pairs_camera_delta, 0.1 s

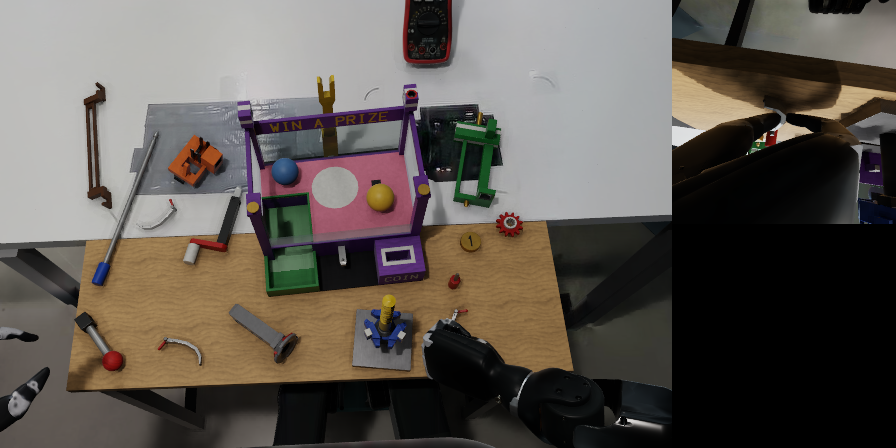R 160 153 874, 6 -36 93, -98 14 12, 4, tips -6 95 166, -6 128 174, -16 97 119, -34 98 119, -51 98 109. L -319 140 668, 65 -24 72, -31 -95 -4, 30, tips -14 92 170, -15 147 177, 1 103 122, 22 107 121, 38 110 118. Camera 872, -3 -40 -92

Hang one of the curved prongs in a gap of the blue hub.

R: position x=-1 y=-10 z=-18 rotation rx=+0.1 ry=+0.3 rz=+0.3 grip=-4 thumb thumb_x=+0 thumb_y=+0 thumb_z=+0 index index_x=+0 index_y=+0 index_z=+0 ring ring_x=+0 ring_y=+0 ring_z=+0 | L: rotation rx=-0.1 ry=+0.0 rz=+0.0 grip=-3 thumb thumb_x=+0 thumb_y=+0 thumb_z=+0 index index_x=+0 index_y=-1 index_z=+0
